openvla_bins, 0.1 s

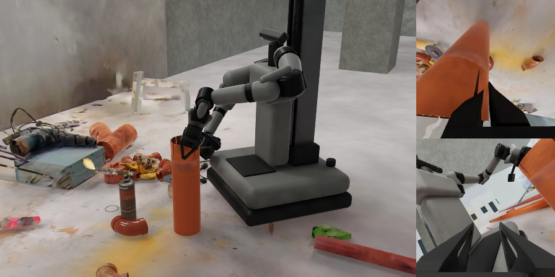R 32 23 1982, 44 -20 -88, -52 74 -43, 50. L -86 65 1670, -33 85 41, -8 41 -91, 6. Camera 974, 0 -94 -34

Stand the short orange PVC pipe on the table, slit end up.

128 128 128 128 128 128 143 127 127 127 128 128 128 128
